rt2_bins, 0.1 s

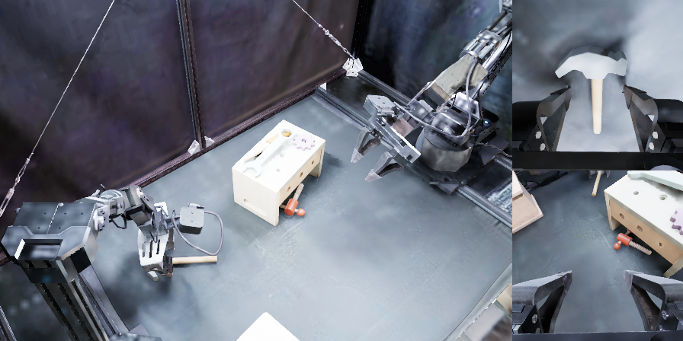R 29 -164 159, 17 72 -68, 90 -39 -19, 63. L 186 254 18, -15 -20 -97, 82 -57 -1, 63. Camera -357 451 906, 52 -43 -74, -63 -77 0

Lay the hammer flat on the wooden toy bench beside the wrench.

0 128 128 128 128 128 128 0 128 128 126 128 128 128 0
